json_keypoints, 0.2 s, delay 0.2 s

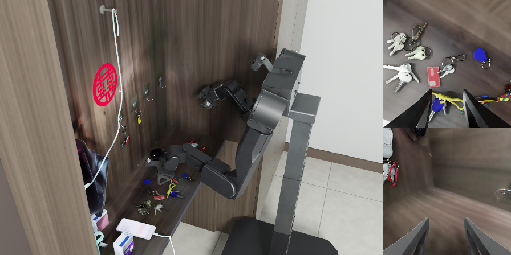R 440 -234 269, 79 -2 -61, 61 0 79, 47. L 457 208 99, 39 9 -92, 49 -86 13, 42. Camera -212 1463 1355, 31 -76 -56, -93 -38 0
{"right": {"points": [344.5, -232.0, 342.5, 419.3, -233.9, 242.8, 460.0, -233.9, 295.8]}, "left": {"points": [410.1, 197.8, 208.7, 472.2, 181.7, 102.7, 441.9, 234.9, 94.8]}}

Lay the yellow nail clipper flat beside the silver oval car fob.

{"right": {"points": [344.5, -232.1, 342.5, 419.0, -233.9, 242.5, 460.3, -233.9, 296.2]}, "left": {"points": [417.2, 206.1, 198.5, 464.9, 191.3, 85.2, 433.0, 243.5, 81.5]}}
